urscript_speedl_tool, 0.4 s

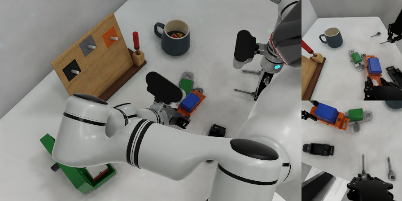R 307 1031 610, -1 100 -3, 28 3 96, 20. L 78 1013 531, 36 82 45, 78 0 -63, 32. Camera 1079, 0 87 50, 100 0 0

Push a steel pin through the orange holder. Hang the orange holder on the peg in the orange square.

speedl(in_tool([0.077, -0.133, -0.011, 0.11, 0.05, 0.39]), a=5) # right
rq_move(219) # right
speedl(in_tool([0.000, 0.000, 0.000, 0.00, 0.00, 0.00]), a=5) # left
rq_move(171) # left
